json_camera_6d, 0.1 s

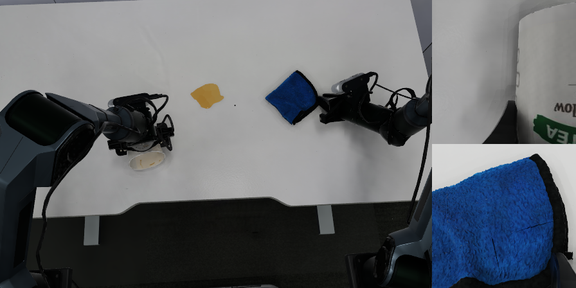R 273 -112 1007, -50 -34 80, 84 -42 35, 15. L -177 -4 956, -15 12 98, 96 -21 18, 72. Camera 942, 0 -31 -95
{"right": {"position": [0.273, -0.112, 1.007], "rotation": [-0.213, -0.841, -0.497, 0.840, -0.417, 0.346], "gripper": 0.015}, "left": {"position": [-0.177, -0.004, 0.956], "rotation": [-0.232, -0.969, 0.087, 0.961, -0.215, 0.175], "gripper": 0.072}}

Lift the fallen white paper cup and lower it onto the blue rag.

{"right": {"position": [0.273, -0.104, 1.015], "rotation": [-0.227, -0.857, -0.463, 0.844, -0.410, 0.345], "gripper": 0.014}, "left": {"position": [-0.180, -0.008, 0.944], "rotation": [-0.216, -0.971, 0.100, 0.966, -0.198, 0.164], "gripper": 0.062}}
